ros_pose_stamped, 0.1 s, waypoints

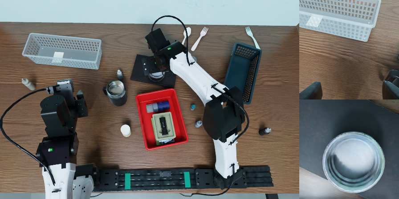R 451 -6 120, 38 10 -92, 21 -98 -1, 91. L 269 292 241, 83 15 -53, 17 -99 -1, 50. Camera 4 45 891, 36 -2 -93, -1 -100 2
right_pose: {position: {x: 0.4506, y: -0.0060, z: 0.1198}, orientation: {x: -0.974, y: -0.104, z: -0.197, w: 0.028}}
right_gripper: {position: 0.0915}
left_pose: {position: {x: 0.2691, y: 0.2917, z: 0.2409}, orientation: {x: -0.873, y: -0.069, z: -0.481, w: 0.047}}
left_gripper: {position: 0.0497}

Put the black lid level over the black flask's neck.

right_pose: {position: {x: 0.4630, y: -0.0112, z: 0.0451}, orientation: {x: -0.979, y: -0.110, z: -0.174, w: 0.014}}
right_gripper: {position: 0.0922}
left_pose: {position: {x: 0.2689, y: 0.2920, z: 0.2406}, orientation: {x: -0.874, y: -0.068, z: -0.479, w: 0.044}}
left_gripper: {position: 0.0496}
